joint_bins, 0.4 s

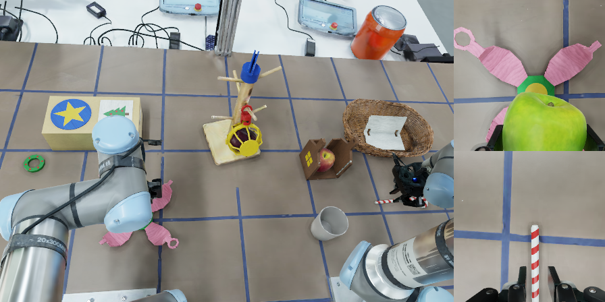R joints 47 -90 139 -139 -89 -137, 353 -516 51, 0 0 -100, 100 7 0, 25. L joints -79 -69 -137 -64 89 12, 318 299 152, -1 -1 -100, -1 -100 1, 76. Camera 1 199 954, 49 -16 -86, -8 -99 14

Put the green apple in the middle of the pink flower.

128 128 128 128 128 128 75 128 120 121 143 128 128 105
